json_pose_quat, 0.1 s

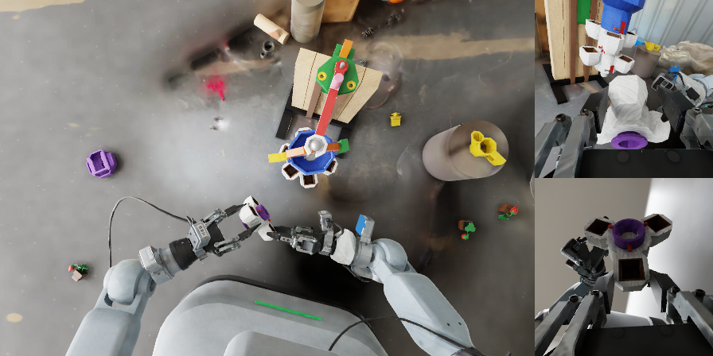R 203 79 183, -1 100 6, 24 7 -97, 40. L 235 133 244, 66 -72 -20, -66 -69 29, 55. Camera 289 69 967, 5 7 -100, 23 -97 -5
{"right": {"position": [0.203, 0.079, 0.183], "rotation": [0.725, -0.679, -0.084, -0.083], "gripper": 0.040}, "left": {"position": [0.235, 0.133, 0.244], "rotation": [0.340, 0.749, -0.201, 0.533], "gripper": 0.055}}

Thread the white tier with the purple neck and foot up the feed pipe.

{"right": {"position": [0.204, 0.078, 0.183], "rotation": [0.726, -0.677, -0.084, -0.083], "gripper": 0.001}, "left": {"position": [0.221, 0.151, 0.246], "rotation": [0.336, 0.752, -0.200, 0.531], "gripper": 0.056}}
